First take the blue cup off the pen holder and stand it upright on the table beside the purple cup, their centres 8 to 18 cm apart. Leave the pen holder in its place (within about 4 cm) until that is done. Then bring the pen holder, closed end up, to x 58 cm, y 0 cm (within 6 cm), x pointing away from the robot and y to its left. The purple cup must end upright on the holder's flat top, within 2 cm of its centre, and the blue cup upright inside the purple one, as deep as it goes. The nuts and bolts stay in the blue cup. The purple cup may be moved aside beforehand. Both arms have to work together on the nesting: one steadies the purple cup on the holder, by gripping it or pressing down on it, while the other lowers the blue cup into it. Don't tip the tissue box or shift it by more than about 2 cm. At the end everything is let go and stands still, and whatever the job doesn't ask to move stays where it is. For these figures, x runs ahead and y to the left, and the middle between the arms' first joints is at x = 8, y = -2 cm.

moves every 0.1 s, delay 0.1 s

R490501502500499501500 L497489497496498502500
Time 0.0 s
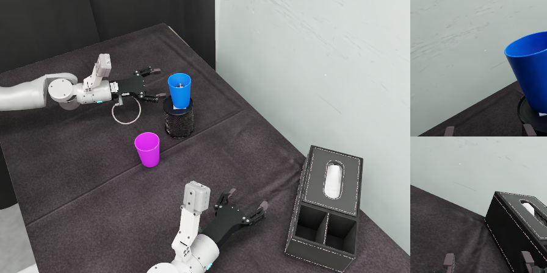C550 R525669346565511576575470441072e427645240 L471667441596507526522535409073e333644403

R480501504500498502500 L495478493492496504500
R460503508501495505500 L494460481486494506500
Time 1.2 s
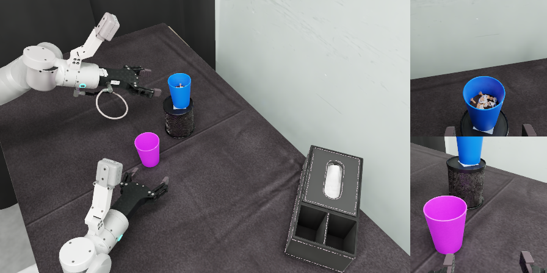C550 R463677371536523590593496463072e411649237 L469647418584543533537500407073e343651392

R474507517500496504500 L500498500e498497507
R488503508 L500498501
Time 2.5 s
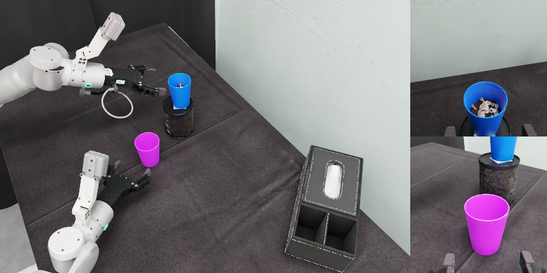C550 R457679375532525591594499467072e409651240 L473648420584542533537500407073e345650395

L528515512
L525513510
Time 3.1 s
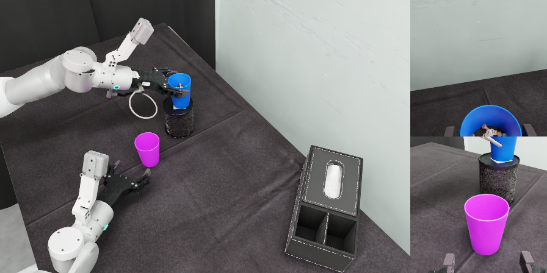C550 R457679375532525591594499467072e409651240 L486655425584542534537500407068e355647397

L501502499500500500481
L501502500499500501486
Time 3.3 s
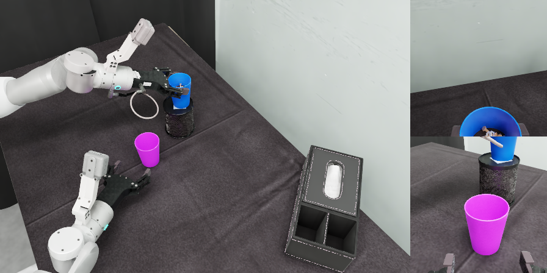C550 R457679375532525591594499467072e409651240 L486655425585541534537501407059e355647397

L500494500499500501486
L500486500500500500486
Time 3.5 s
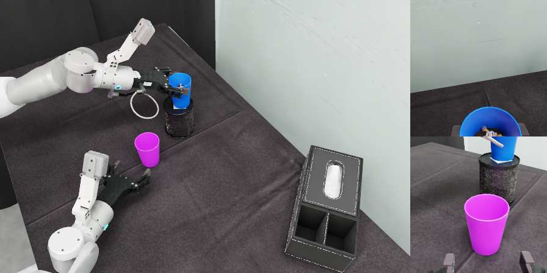C550 R457679375532525591594499467072e409651240 L486655425584542534537501407059e356647397

L501479500
L502475500
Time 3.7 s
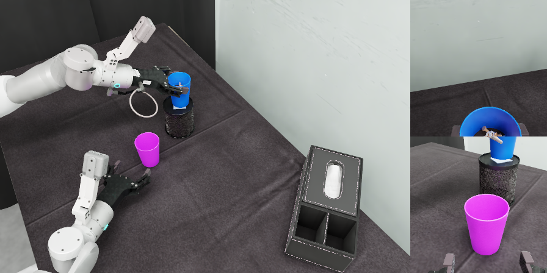C550 R457679375532525591594499467072e409651240 L486652425584543534537501407059e357647397

L501483500
L501491501
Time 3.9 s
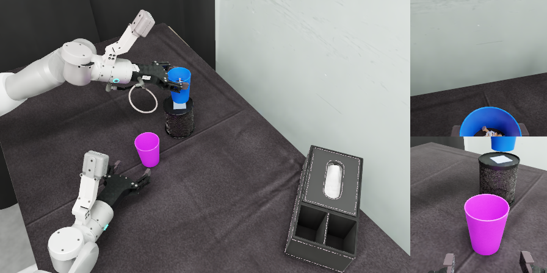C550 R457679375532525591594499467072e409651240 L486649425584542534537501407059e357647398

L500497501
L500497501
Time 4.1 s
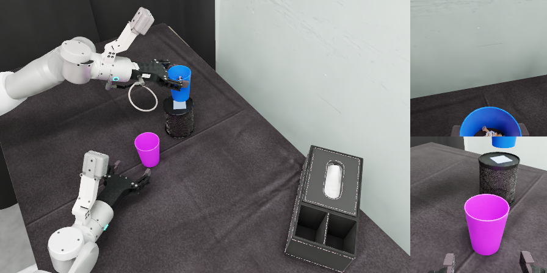C550 R457679375532525591594499467072e409651240 L486648425584542534537501407059e358646398

L500497501
L501497500
L501497500
L500498500
hold
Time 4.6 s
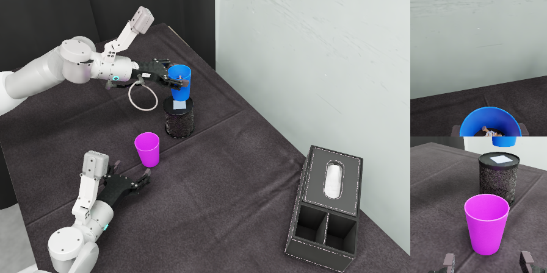C550 R457679375532525591594499467072e409651240 L486648425584542534537501407059e358646398

hold
hold
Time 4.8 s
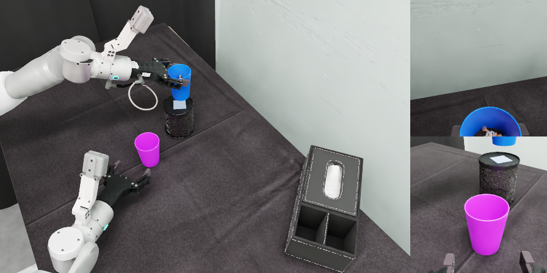C550 R457679375532525591594499467072e409651240 L486647425584542534537501407059e357646398

hold
L490501500
L480501500
L462504500
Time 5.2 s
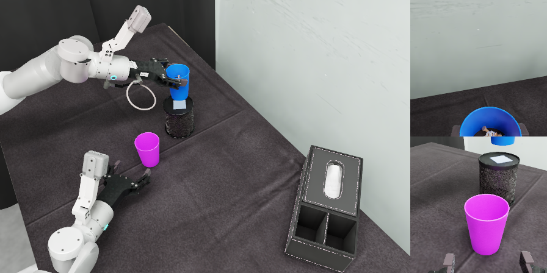C550 R457679375532525591594499467072e409651240 L484647425585541534537500407059e355647398

L448506500
L438513500
